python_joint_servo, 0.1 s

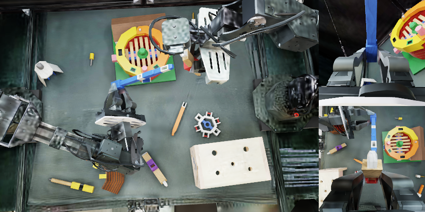R joints -8 -12 -6 4 87 -8, 31 -116 347, -1 35 -94, 100 2 0, 22. L joints -23 31 -3 63 116 106, 27 77 214, 97 21 -16, 1 -62 -78, 17. Camera -191 -26 901, 23 -2 -97, -5 -100 0
right.servo_j([-0.142, -0.218, -0.104, 0.061, 1.524, -0.132])
right.gripper.move(0.022)
left.servo_j([-0.410, 0.539, -0.058, 1.096, 2.022, 1.842])
left.gripper.move(0.017)

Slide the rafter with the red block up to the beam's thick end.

right.servo_j([-0.140, -0.198, -0.126, 0.066, 1.499, -0.139])
right.gripper.move(0.000)
left.gripper.move(0.000)
